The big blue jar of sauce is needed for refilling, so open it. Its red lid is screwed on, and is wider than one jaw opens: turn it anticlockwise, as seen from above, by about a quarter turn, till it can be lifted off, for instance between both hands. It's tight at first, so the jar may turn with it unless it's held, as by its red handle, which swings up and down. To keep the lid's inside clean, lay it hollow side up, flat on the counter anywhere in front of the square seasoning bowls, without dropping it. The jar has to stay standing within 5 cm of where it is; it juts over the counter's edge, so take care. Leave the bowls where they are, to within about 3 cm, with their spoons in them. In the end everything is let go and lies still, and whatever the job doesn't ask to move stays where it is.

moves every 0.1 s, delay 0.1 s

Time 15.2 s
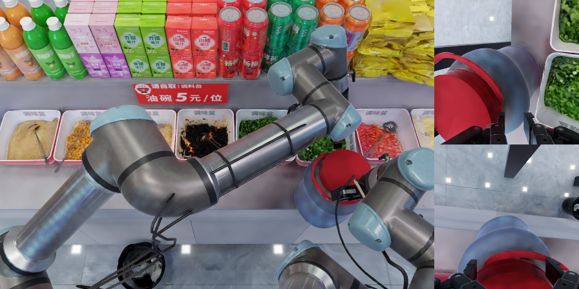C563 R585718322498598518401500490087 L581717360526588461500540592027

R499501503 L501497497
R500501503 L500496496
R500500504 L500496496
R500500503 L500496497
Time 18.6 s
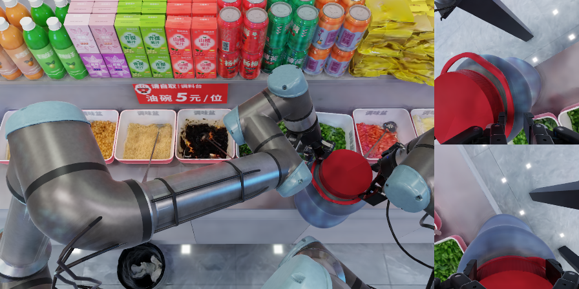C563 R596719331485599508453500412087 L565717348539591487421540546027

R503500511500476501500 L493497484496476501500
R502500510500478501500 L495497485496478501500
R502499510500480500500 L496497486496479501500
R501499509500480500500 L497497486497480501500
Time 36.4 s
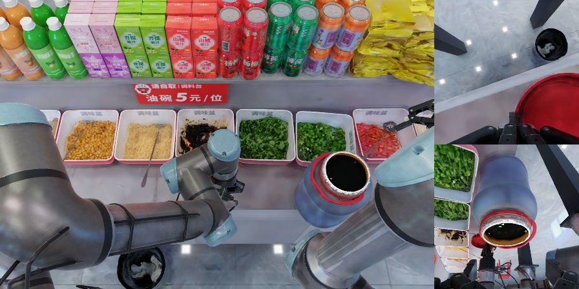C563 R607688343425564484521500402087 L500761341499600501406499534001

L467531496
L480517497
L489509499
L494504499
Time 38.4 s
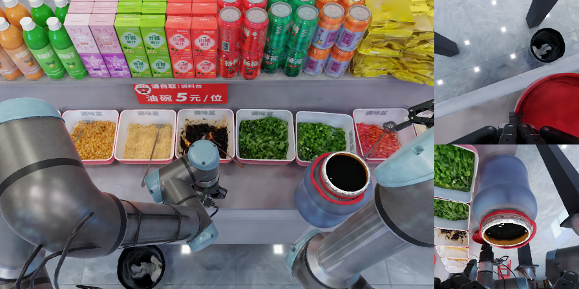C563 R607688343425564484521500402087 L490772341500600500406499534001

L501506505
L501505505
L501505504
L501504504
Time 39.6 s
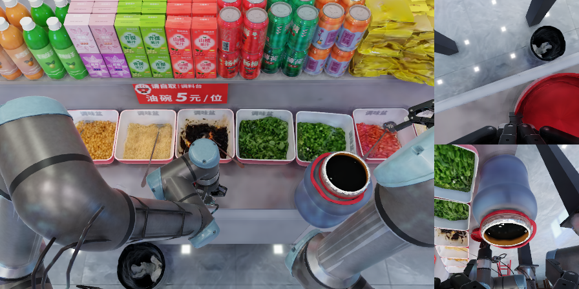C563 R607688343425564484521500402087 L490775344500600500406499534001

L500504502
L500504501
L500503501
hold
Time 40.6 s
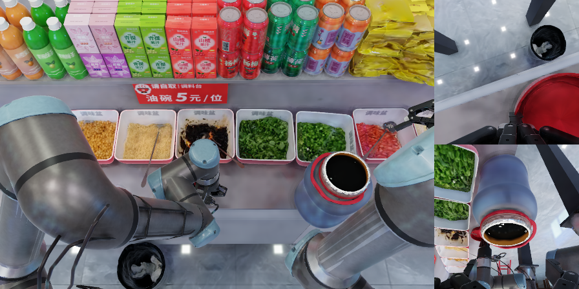C563 R607688343425564484521500402087 L490777344500600500406499534001

L500499500500500500523
L500499500500500500523
L500500500500500500515
hold
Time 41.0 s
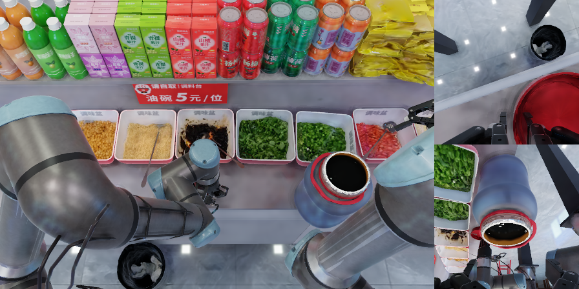C563 R607688343425564484521500402087 L490777344500600500406499534024

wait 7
L500487500
L500475500
L500455499
L500439497
L500431494
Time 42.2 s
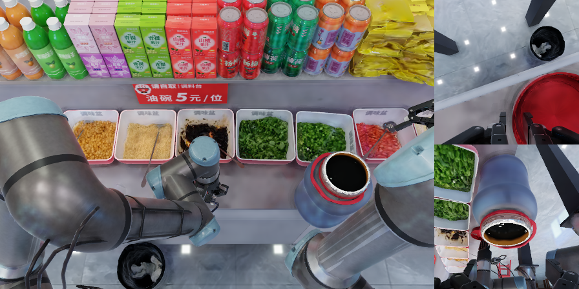C563 R607688343425564484521500402087 L490772344499600500406499534024

L500427491
L501436490
L501446490
L501463492
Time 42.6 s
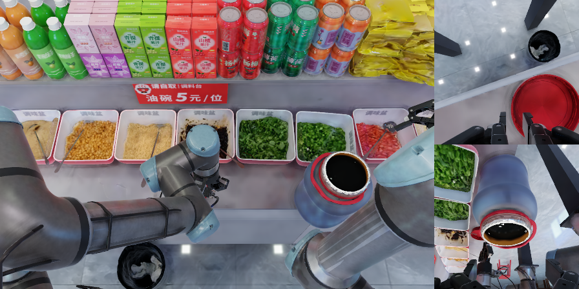C563 R607688343425564484521500402087 L490755343499600500406499534024

L500477495
L500487497
L500493498
L501496499
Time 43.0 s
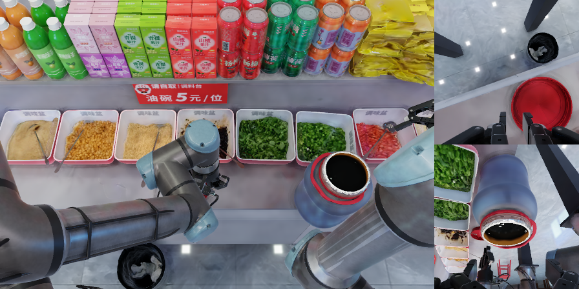C563 R607688343425564484521500402087 L490749341499600500406499534024

L501498499
hold
hold
hold
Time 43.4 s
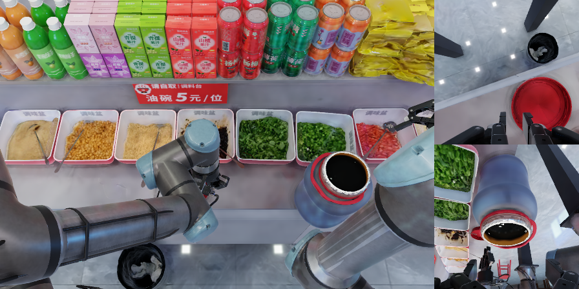C563 R607688343425564484521500402087 L490748341500600500406499534024

hold
hold
hold
hold
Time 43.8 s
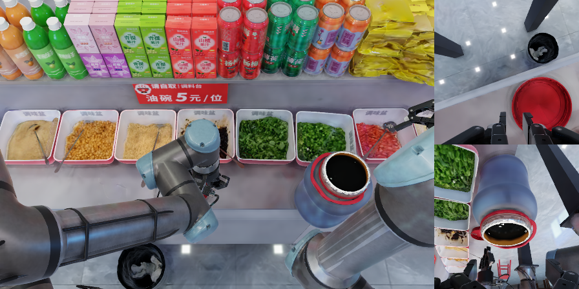C563 R607688343425564484521500402087 L490748341500600500406499534024

hold
hold
hold
hold
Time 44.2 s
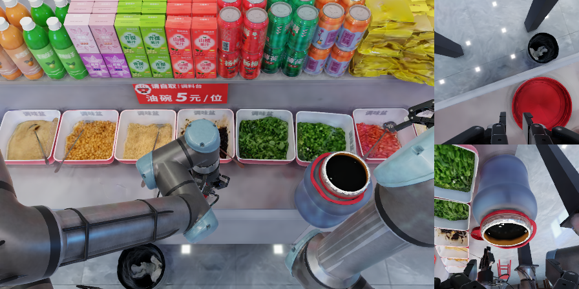C563 R607688343425564484521500402087 L490748341500600501406500534024

hold
hold
hold
hold
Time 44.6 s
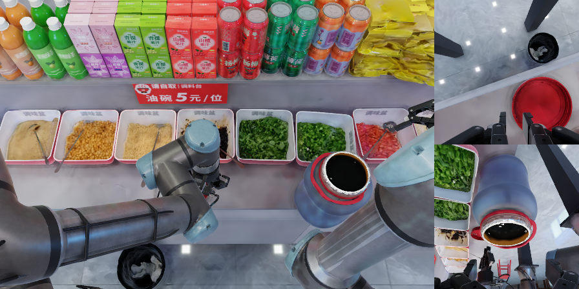C563 R607688343425564484521500402087 L490748341500600501406500534024

done
